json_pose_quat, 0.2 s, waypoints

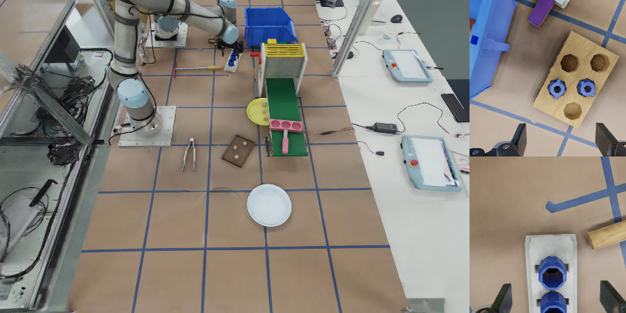R 412 69 69, 2 1 -100, -96 28 -2, 85. L 379 388 193, 0 0 -100, -94 -34 0, 71. Camera 427 -1124 998, 0 50 -87, 100 -1 -1
{"right": {"position": [0.412, 0.069, 0.069], "rotation": [0.012, -0.600, 0.800, -0.002], "gripper": 0.085}, "left": {"position": [0.379, 0.388, 0.193], "rotation": [0.002, -0.819, 0.574, 0.000], "gripper": 0.071}}

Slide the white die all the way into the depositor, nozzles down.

{"right": {"position": [0.387, 0.080, 0.112], "rotation": [0.116, -0.657, 0.745, 0.026], "gripper": 0.086}, "left": {"gripper": 0.072}}
